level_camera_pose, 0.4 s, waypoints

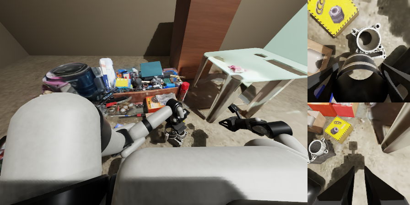R 444 548 342, -37 76 54, 89 14 43, 19. L 144 589 333, 16 98 11, 60 -1 -80, 87. Base. Camera 755, 0 73 69, 100 -1 0
R611637335463576554589514543019 L536647333516598511560499420087 B500500500

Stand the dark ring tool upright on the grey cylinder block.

R611637336463576553589514543019 L548648335516598509554499416080
